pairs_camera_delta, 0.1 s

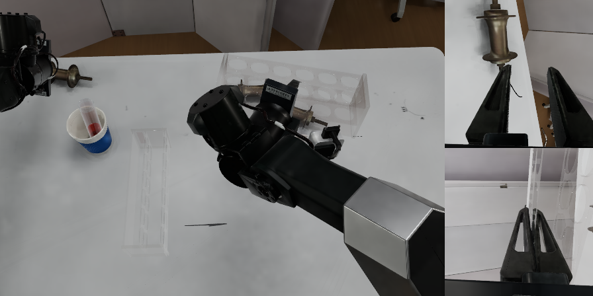R 111 -94 605, 46 -65 60, -6 65 76, 3. L -359 -176 784, -16 -35 92, 17 -93 -32, 34. Camera 755, 0 -44 -90

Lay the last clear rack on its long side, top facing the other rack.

R: position x=-21 y=+10 z=-17 rotation rx=-8.1 ry=+2.3 rz=-15.5 grip=-3 | L: position x=-7 y=+12 z=+36 rotation rx=+0.6 ry=+0.0 rz=-2.2 grip=+1
